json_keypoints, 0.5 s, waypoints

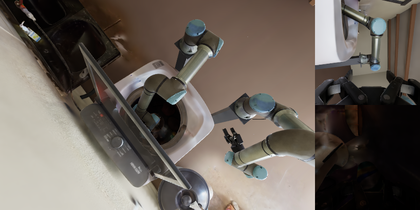R 672 -126 201, 5 -44 -90, 85 -45 27, 50. L 213 319 666, -21 -98 5, -11 7 99, 88. Camera 607 87 1806, -11 -14 -98, -79 61 0
{"right": {"points": [666.2, -73.1, 308.3, 642.3, -110.2, 191.3, 702.0, -141.6, 210.0]}, "left": {"points": [238.8, 435.8, 660.5, 207.7, 322.4, 719.3, 219.2, 314.9, 612.6]}}

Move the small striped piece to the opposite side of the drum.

{"right": {"points": [667.5, -109.3, 290.7, 639.3, -175.1, 193.1, 669.0, -185.4, 196.5]}, "left": {"points": [238.7, 436.0, 660.6, 207.7, 322.5, 719.5, 219.2, 315.1, 612.7]}}
